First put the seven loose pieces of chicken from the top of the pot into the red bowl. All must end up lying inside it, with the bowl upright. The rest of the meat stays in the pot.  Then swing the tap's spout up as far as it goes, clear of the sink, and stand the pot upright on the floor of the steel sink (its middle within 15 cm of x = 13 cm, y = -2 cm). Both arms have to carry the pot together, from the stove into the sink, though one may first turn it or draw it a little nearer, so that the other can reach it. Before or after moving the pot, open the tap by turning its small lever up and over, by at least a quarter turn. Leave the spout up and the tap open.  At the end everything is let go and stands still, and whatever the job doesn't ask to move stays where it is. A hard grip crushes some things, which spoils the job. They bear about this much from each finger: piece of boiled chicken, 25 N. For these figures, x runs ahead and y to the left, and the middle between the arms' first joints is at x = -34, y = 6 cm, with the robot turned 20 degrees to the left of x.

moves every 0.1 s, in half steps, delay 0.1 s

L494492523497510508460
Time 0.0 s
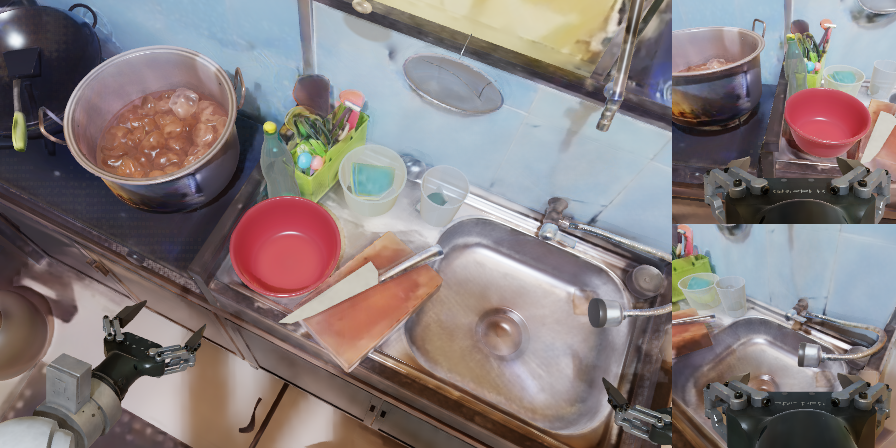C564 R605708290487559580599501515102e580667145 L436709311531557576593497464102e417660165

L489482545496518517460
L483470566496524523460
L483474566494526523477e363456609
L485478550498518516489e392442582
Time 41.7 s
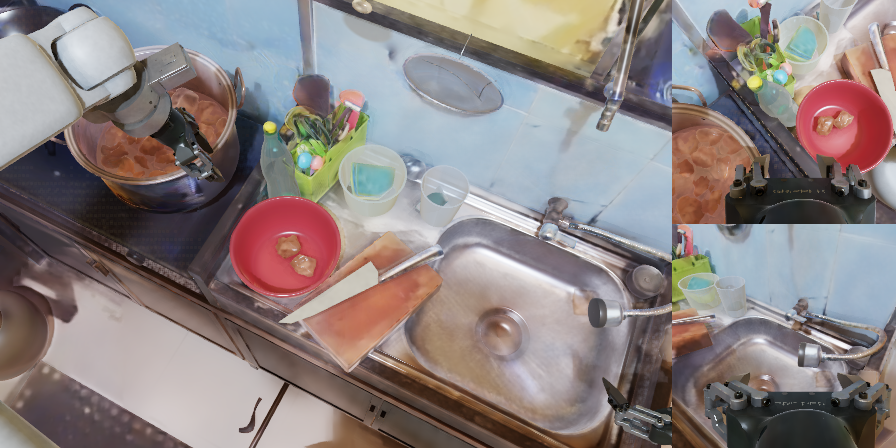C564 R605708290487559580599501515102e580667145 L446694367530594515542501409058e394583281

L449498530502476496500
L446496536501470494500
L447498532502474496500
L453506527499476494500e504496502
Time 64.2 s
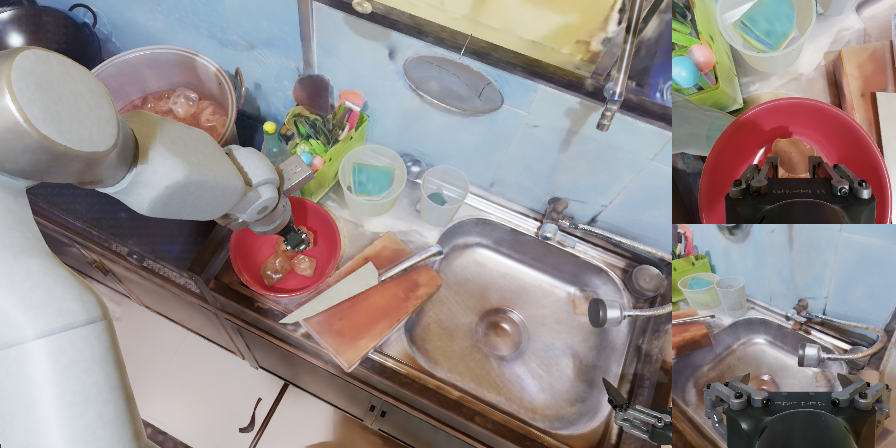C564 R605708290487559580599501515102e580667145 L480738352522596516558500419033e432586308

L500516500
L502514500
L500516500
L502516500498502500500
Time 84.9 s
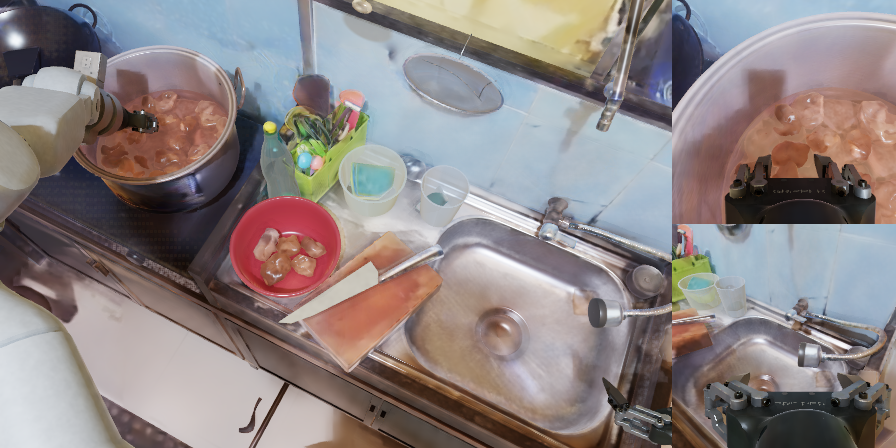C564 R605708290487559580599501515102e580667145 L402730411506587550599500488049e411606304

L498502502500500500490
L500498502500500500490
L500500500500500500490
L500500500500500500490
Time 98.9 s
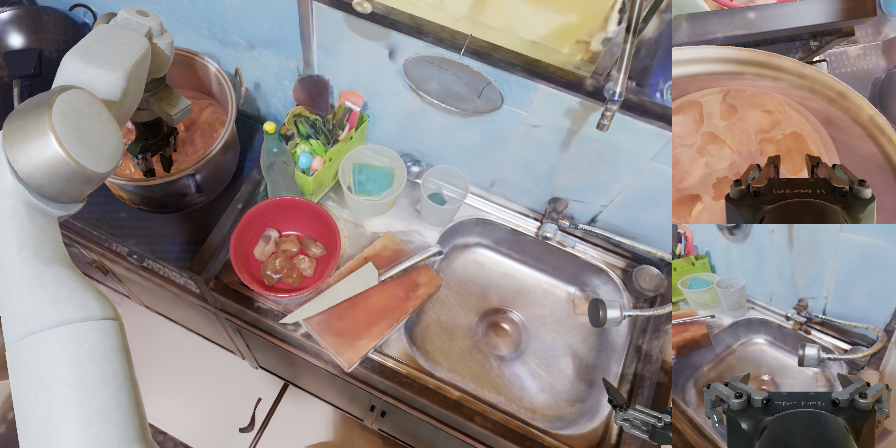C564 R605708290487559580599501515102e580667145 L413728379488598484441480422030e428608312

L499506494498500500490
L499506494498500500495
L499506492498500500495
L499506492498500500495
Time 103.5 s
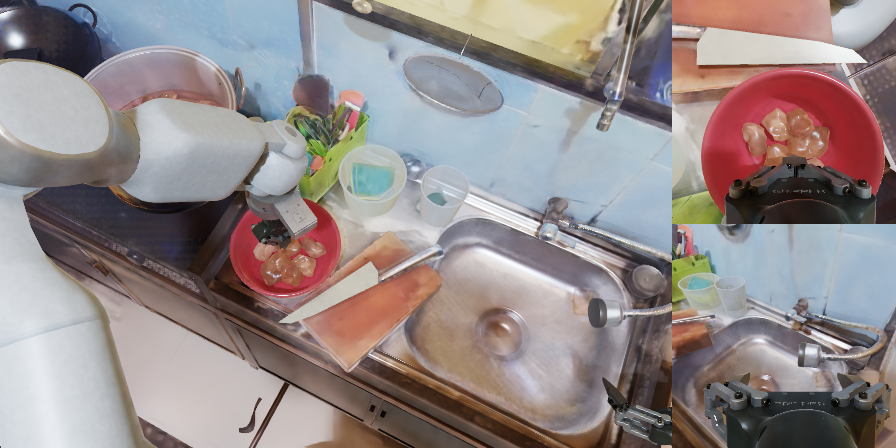C564 R605708290487559580599501515102e580667145 L472737348500600499419499441000e429591309

L508510503
L508510503
L506510503
L505504506
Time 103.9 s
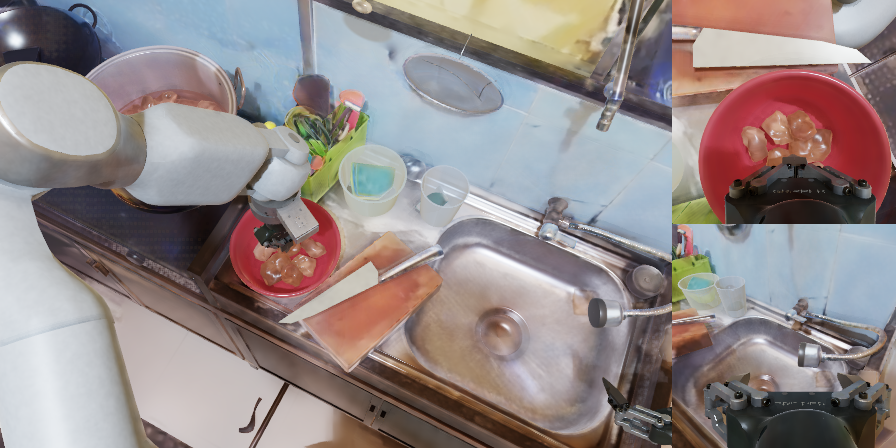C564 R605708290487559580599501515102e580667145 L473739348500600500418500443000e430593310

L505498506
L505496506
L504496504
L504498504
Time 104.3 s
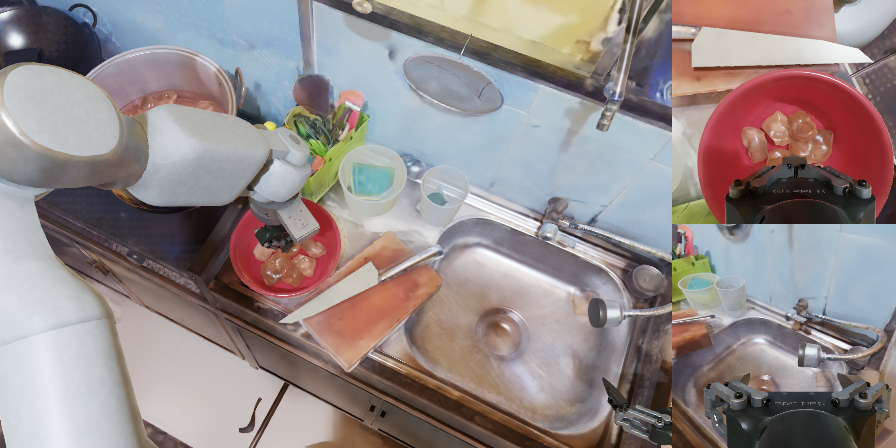C564 R605708290487559580599501515102e580667145 L473740348500600500418500443000e430593310

L502498504
hold
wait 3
L500470500500500500540
L500440500500500500540
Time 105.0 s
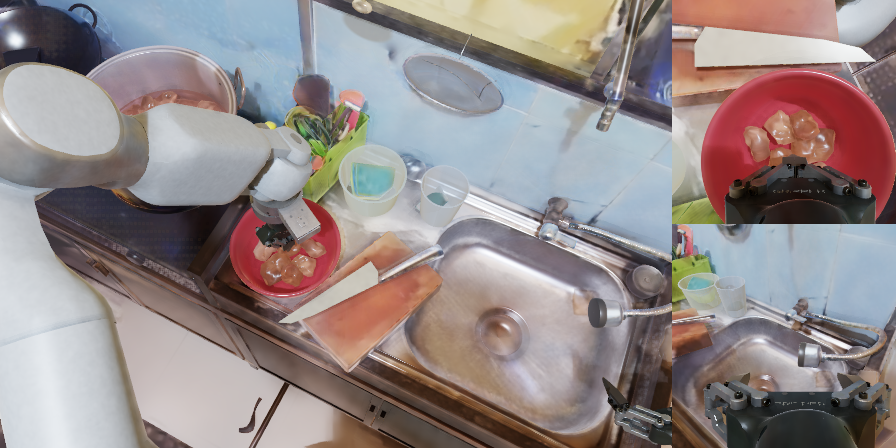C564 R605708290487559580599501515102e580667145 L473739349500600500418500443004e429592309

L493410507500498498540
L483400508498498500528
L474396517500498500516
L470398519500498500507
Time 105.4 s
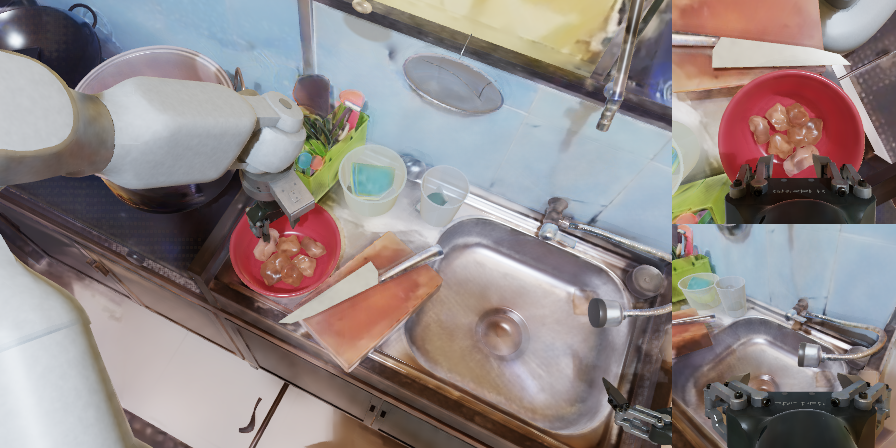C564 R605708290487559580599501515102e580667145 L471721350499600499418499442051e425583304

L454406523500496502500
L445410530500496504500e462476466
L439434535499494506500e469490477
L446454538500494504500
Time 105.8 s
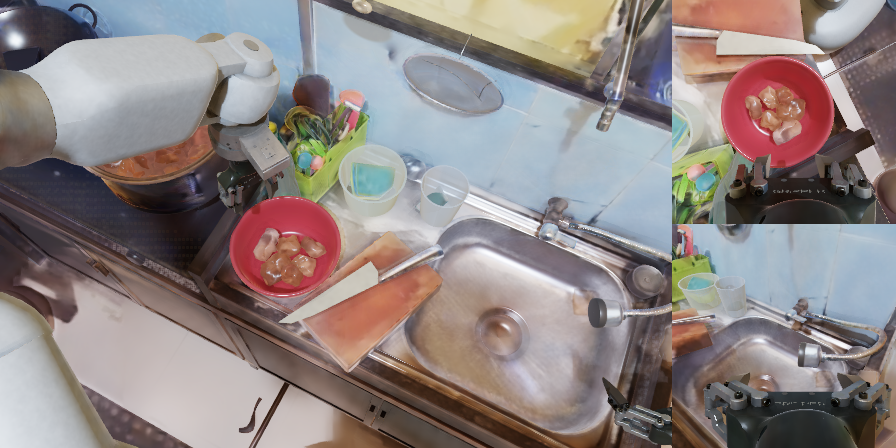C564 R605708290487559580599501515102e580667145 L461703355497600498419496441055e418576297

L448464536500496504500
L440472537501494506500
L436480539499494506500
L434484537499494506500
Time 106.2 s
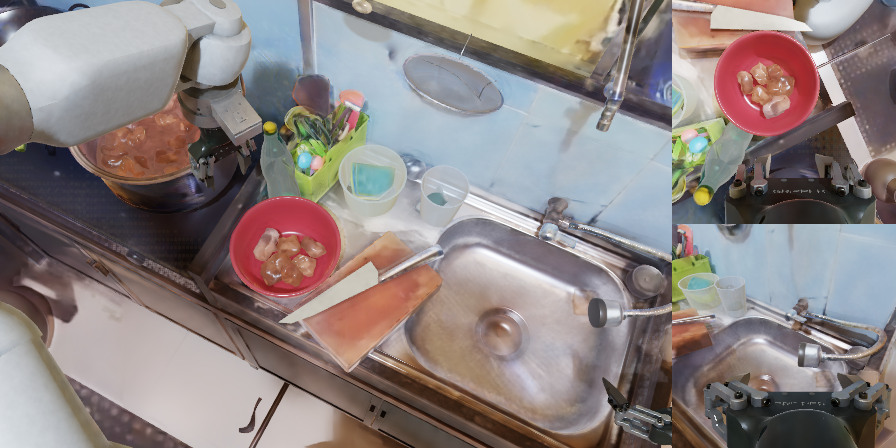C564 R605708290487559580599501515102e580667145 L450696361493600498421493439055e416575295

L432490539501492508500
L432496539499494508500
L432498537499494508500
L434506539499494506500
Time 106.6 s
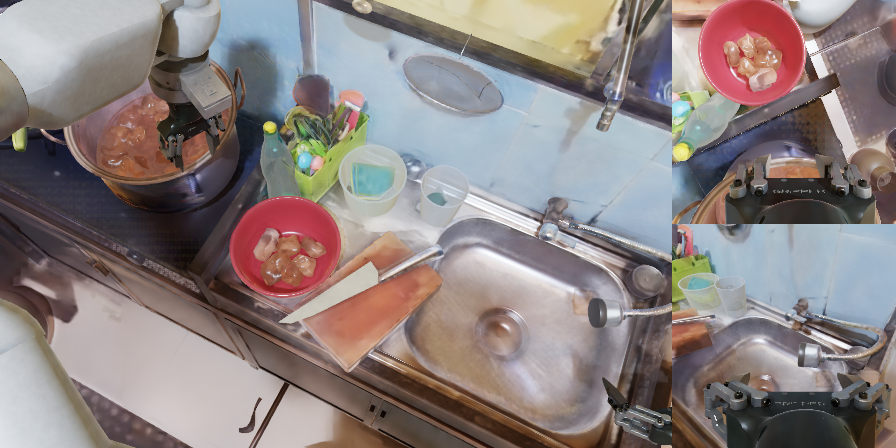C564 R605708290487559580599501515102e580667145 L438694369488599497424489436055e416577296

L434514537499494506500
L433520533499494506500
L439532529498494504500
L446544526498494500500
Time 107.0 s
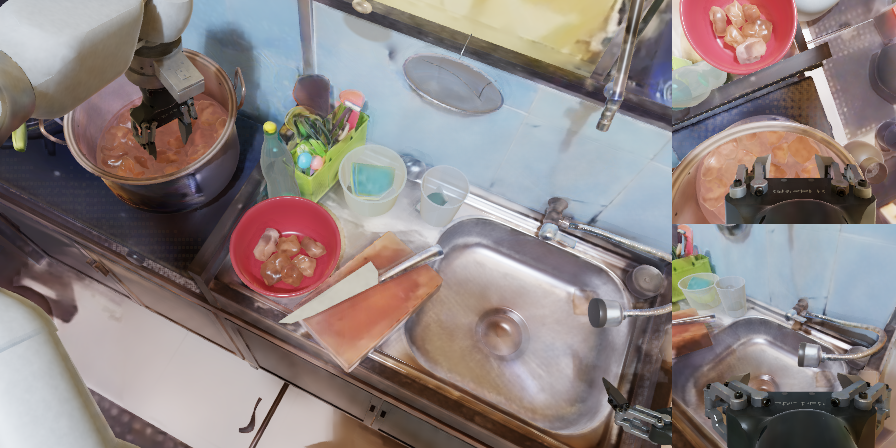C564 R605708290487559580599501515102e580667145 L425697376484599495426485434055e417582300

L452548521496496500500
L465530514
L479528508
L487530505500498498500
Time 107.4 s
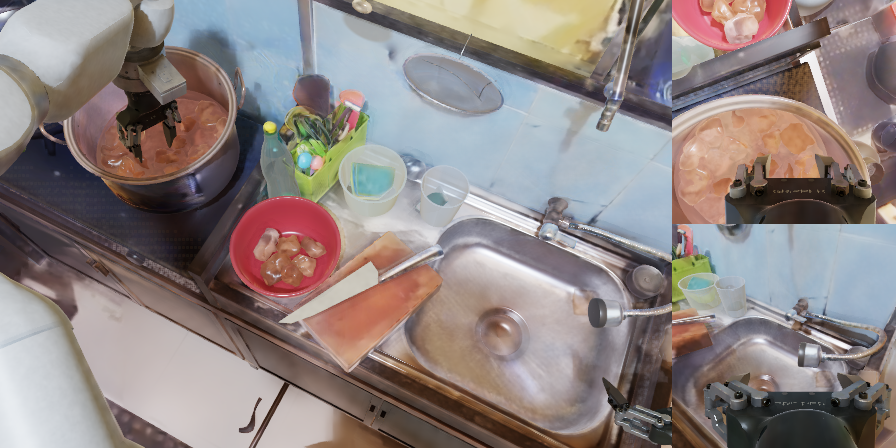C564 R605708290487559580599501515102e580667145 L418704379484599493428484433055e418589304

L486534501
L488526503
L490520503498498498500
L492518501e490524503
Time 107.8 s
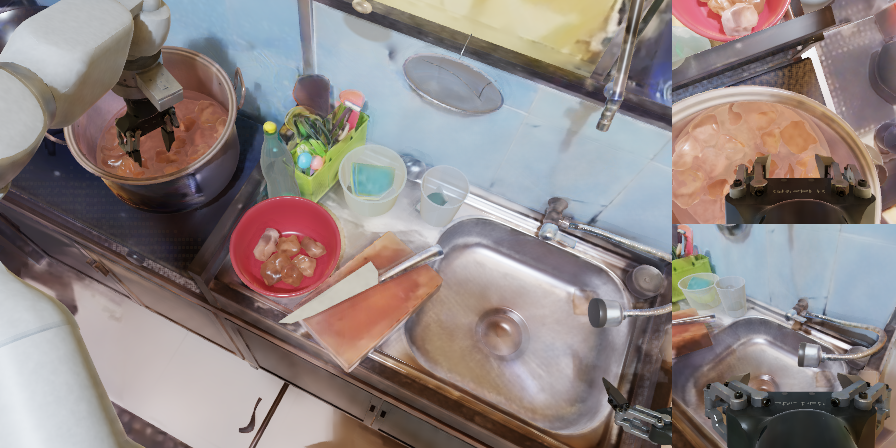C564 R605708290487559580599501515102e580667145 L415710380485599492428484433055e418593305

L494514503e490522501
L496514500
L494514501
L494514501
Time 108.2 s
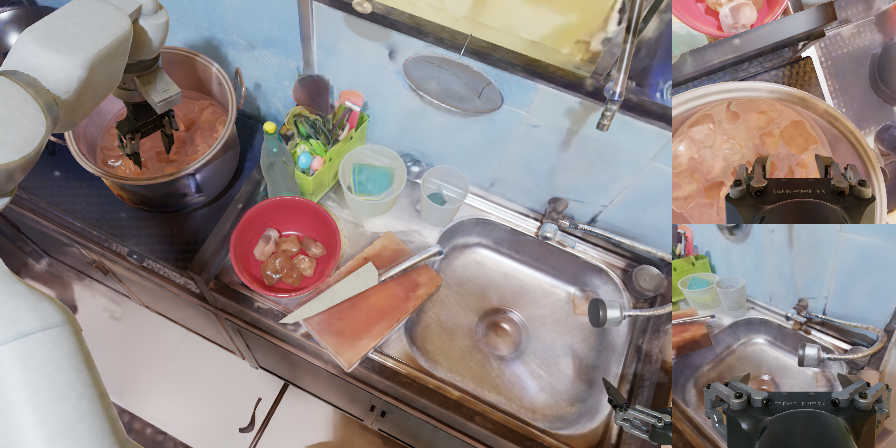C564 R605708290487559580599501515102e580667145 L415713380486599492428484432055e418596306

L494510501
L496506500
hold
hold
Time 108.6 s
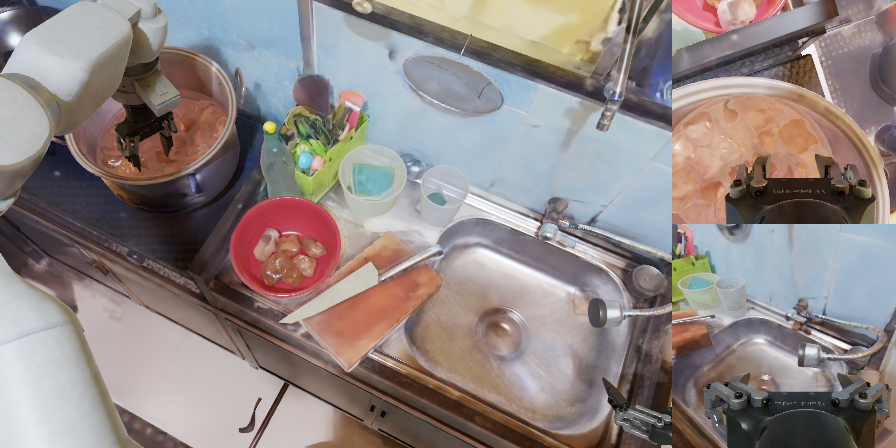C564 R605708290487559580599501515102e580667145 L414714380486599492428484432055e417597306

hold
L500504498500510496500
L500508496501522494500
L497510494503528494500
L499510492503532494500
L501512492503534494500
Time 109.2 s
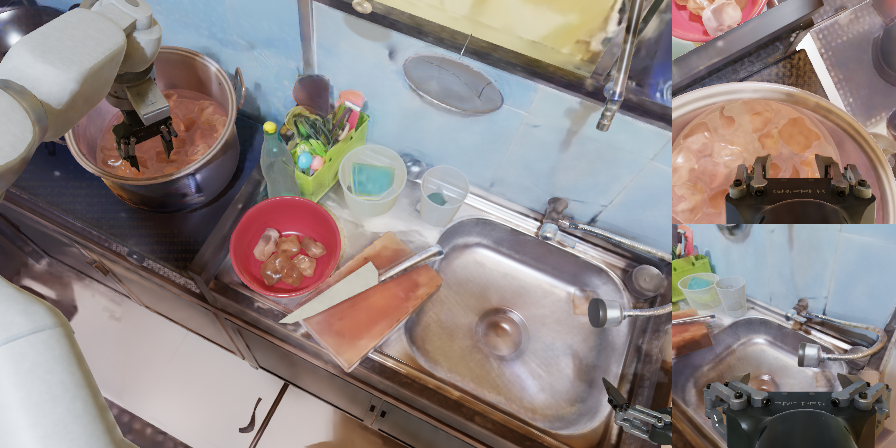C564 R605708290487559580599501515102e580667145 L413716381488599496418488445055e414596304

L501512490503536492500
L501512490501536492500e480484482
L501512492503534492500e553436508
L499510490501536494500e629418537
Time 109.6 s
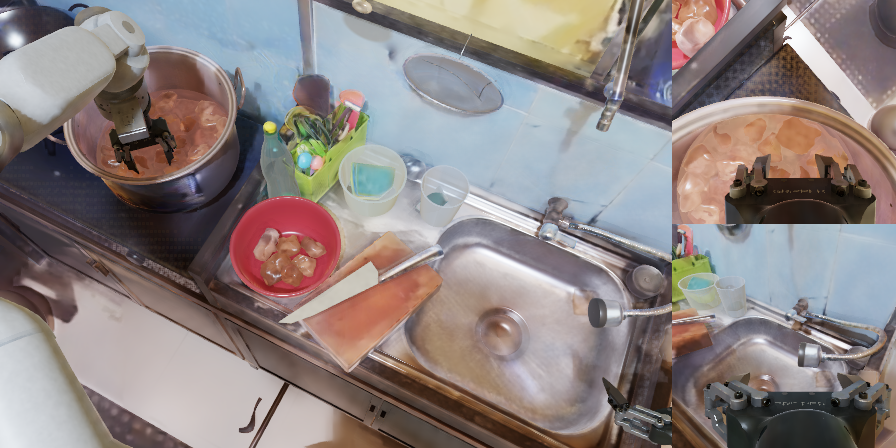C564 R605708290487559580599501515102e580667145 L414718380494600502406495467055e413593301

L483504490500538496500
L473504489500538498500e558478514
L477506488502536496500
L493510493503534494500
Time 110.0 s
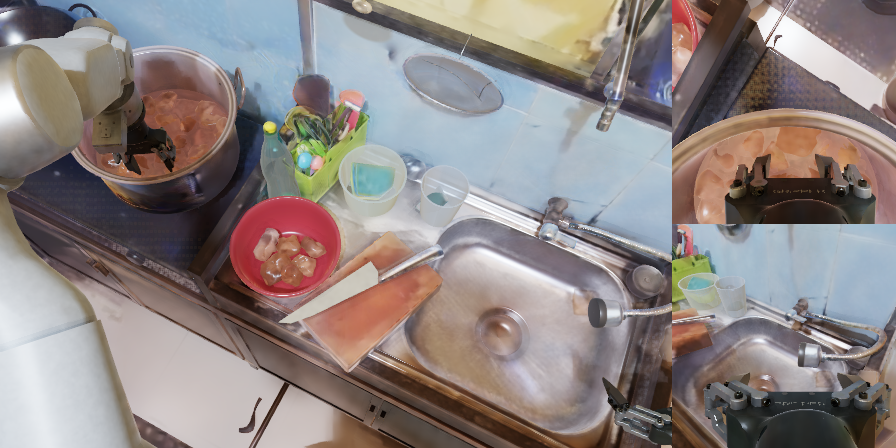C564 R605708290487559580599501515102e580667145 L414720379498600505400499493055e429584306

L497512494503532492500e492502497
L506506497503518494500e506500501
L496502496
hold
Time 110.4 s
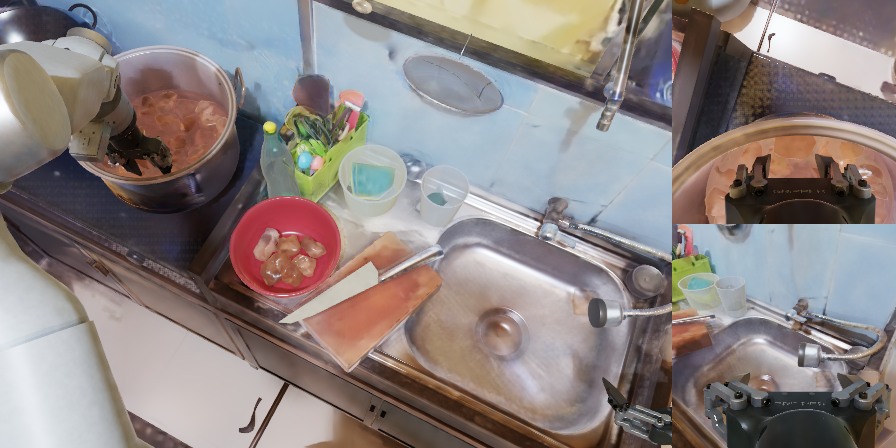C564 R605708290487559580599501515102e580667145 L413722379504600507401503511055e427585306

hold
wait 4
L500506500498500500507
L498510500498500500507
L500514498500500500505
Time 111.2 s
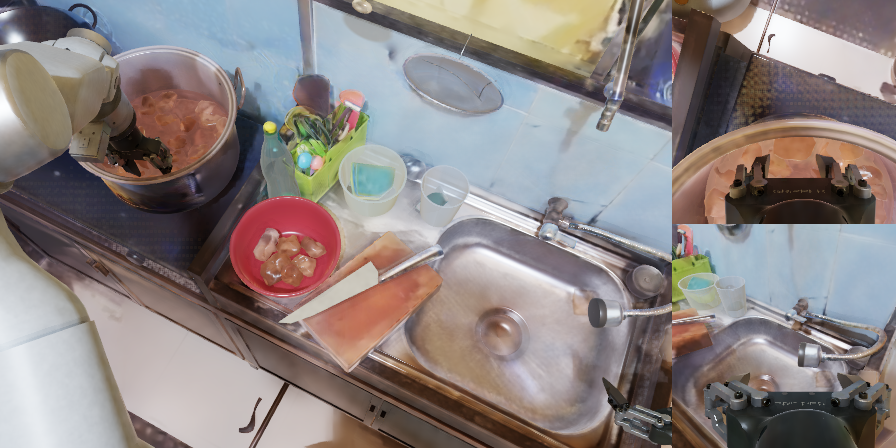C564 R605708290487559580599501515102e580667145 L413722378503600506401503511058e428585306

L502514498e528508513
L502516496e534510516
L495516494
L495516494496500502500
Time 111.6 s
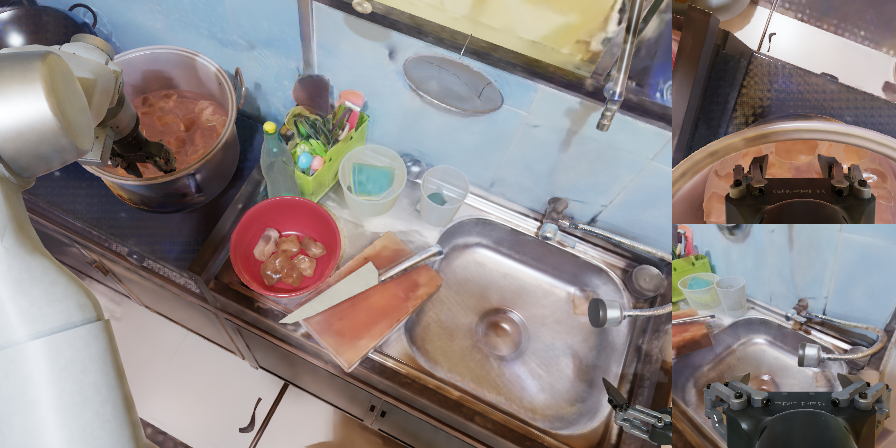C564 R605708290487559580599501515102e580667145 L414725378504600507401503511061e431586308

L498516498
L500514500
L502514500e521512512
L502516500e526514513
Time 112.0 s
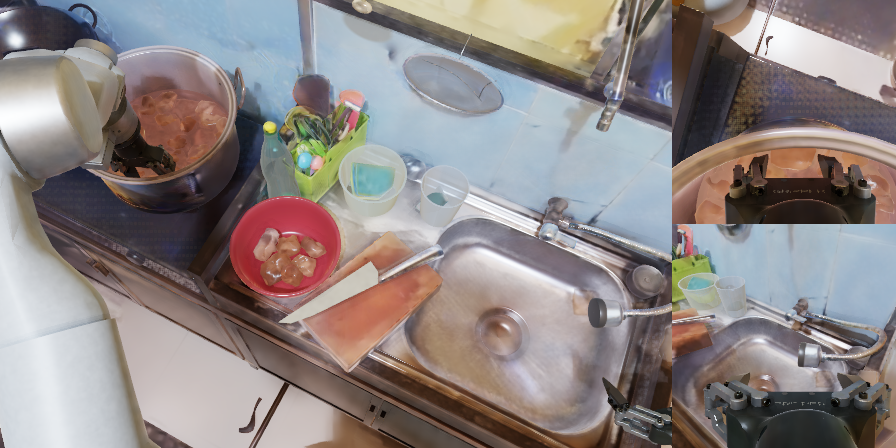C564 R605708290487559580599501515102e580667145 L413727378503600506401502511061e433588309

L496516496
L496512496
L500510500
L500508500e517512508
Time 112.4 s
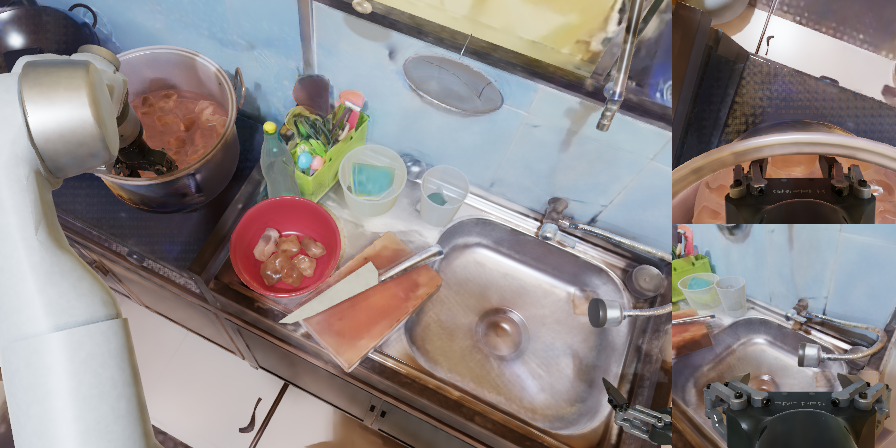C564 R605708290487559580599501515102e580667145 L413730378503600505401502511061e436590311

L500510500e521512510
L498506498
L496504498
hold
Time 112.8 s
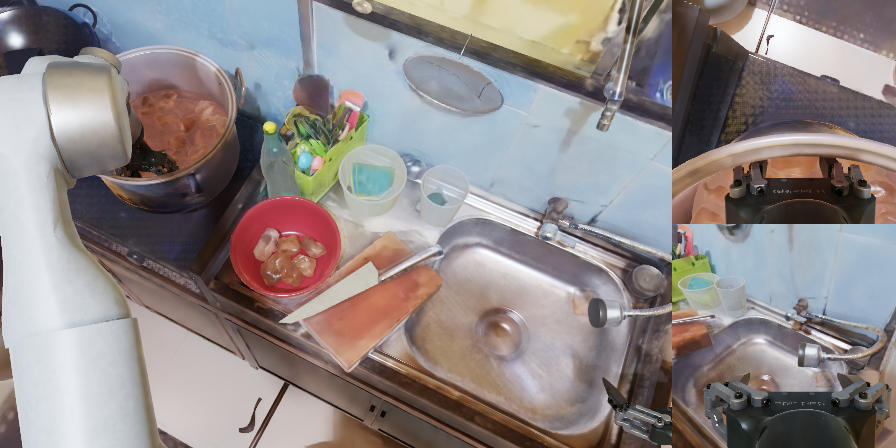C564 R605708290487559580599501515102e580667145 L413731378503600506401502511061e438591312

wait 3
L500500496498500498495
L499500494498500500495
L498500496500500500490
L500500496500500500490
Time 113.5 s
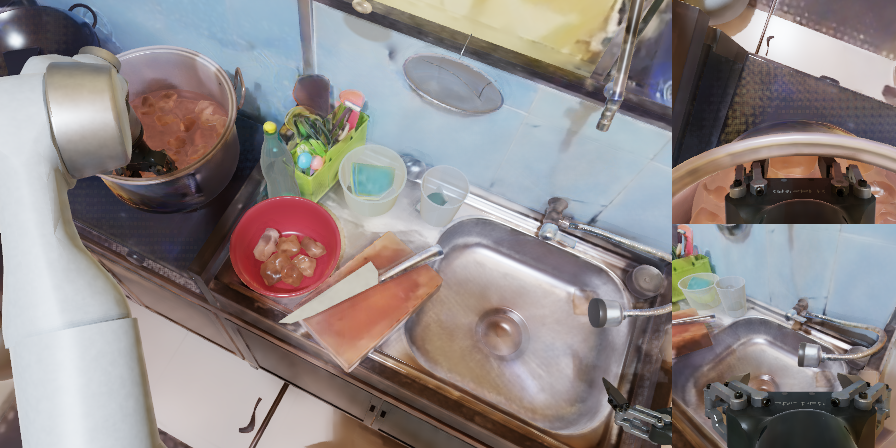C564 R605708290487559580599501515102e580667145 L413731378503600505401502511056e438591312

L502500496500500500490
L504500498500500498490
L504500498500500498490
L504500498500500498490
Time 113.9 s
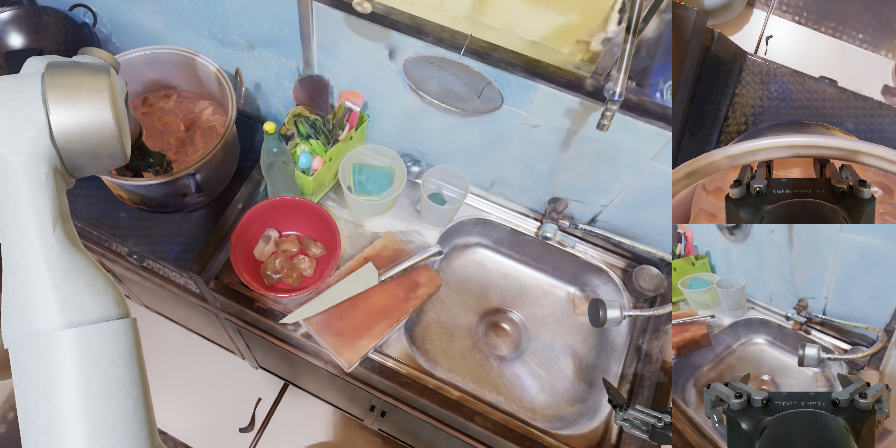C564 R605708290487559580599501515102e580667145 L413731378503600505401502511044e438591312

L502502498500500500490
L502502500500500500490e508502503
L502500500500500500490
L500502500498500500495
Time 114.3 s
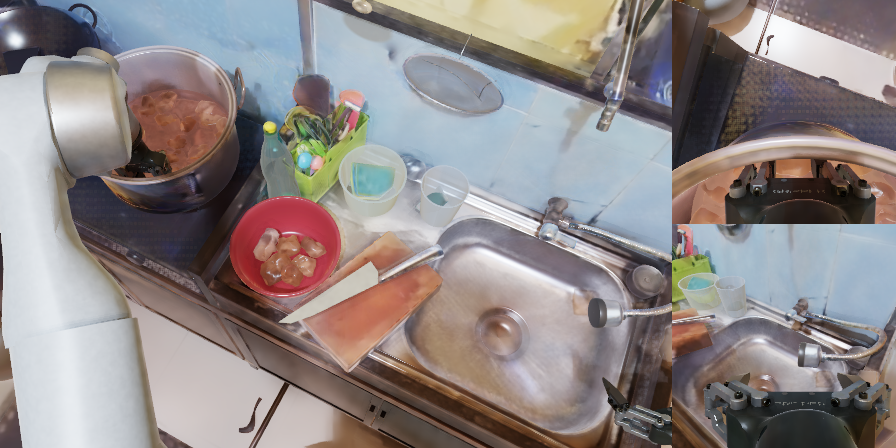C564 R605708290487559580599501515102e580667145 L413731377503600505401503511040e438591312

L500502500500500500495
L500500500500500500495
L500500500500500500505
hold
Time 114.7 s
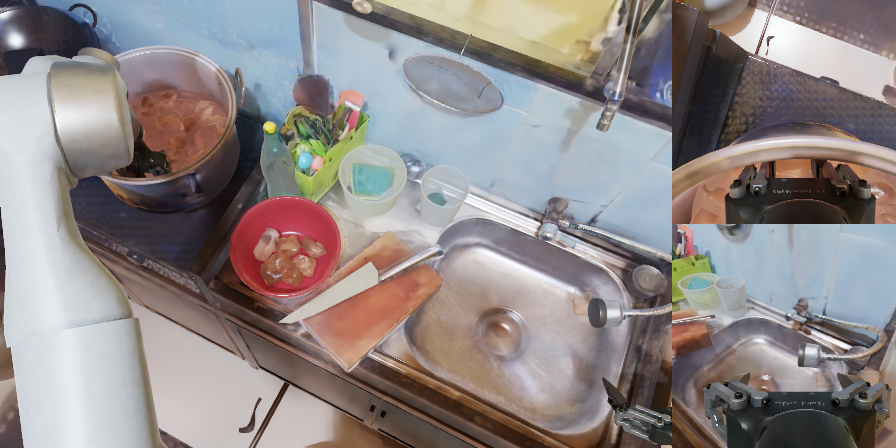C564 R605708290487559580599501515102e580667145 L413731377503600505401503511040e439591312

hold
L500476504
L501454506
L501428512506496501500
L501416514512490501500
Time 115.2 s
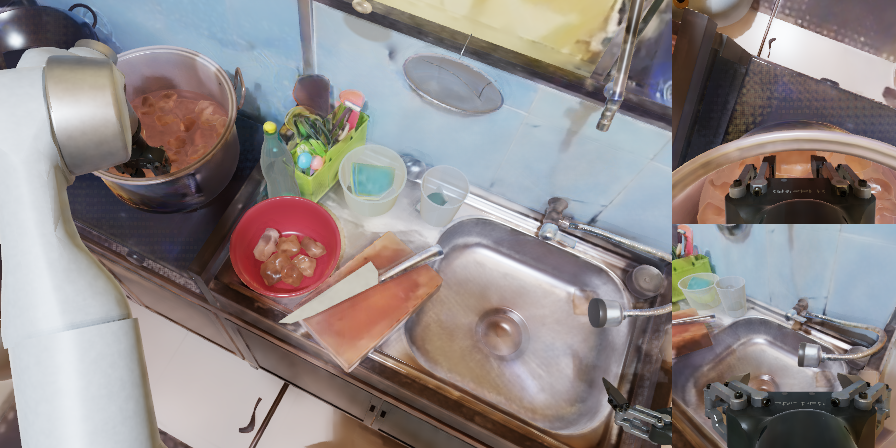C564 R605708290487559580599501515102e580667145 L414725377503600505401503510040e439587310

L507402509518484500500
L509392507522478500500
L526390495522476498500
L537396484518474498500
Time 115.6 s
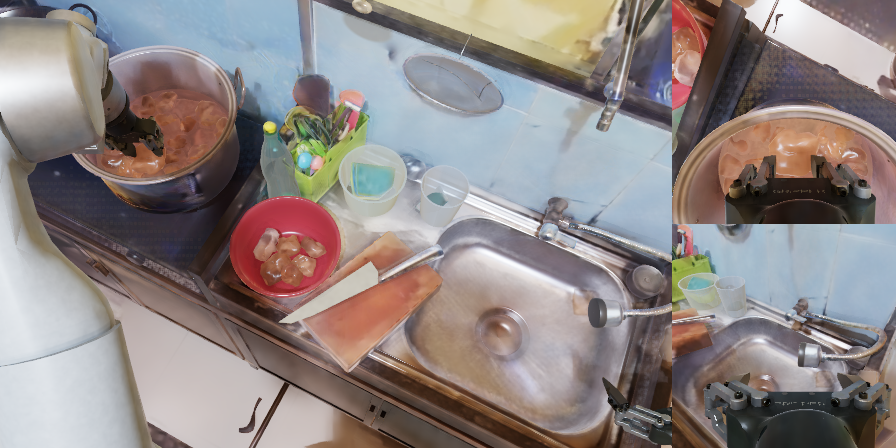C564 R605708290487559580599501515102e580667145 L416705381502598519400503497040e441570302

L551432470506478499500
L558464464498484500500e507452457
L562480461494488499500e492464463
L542482479498494496500
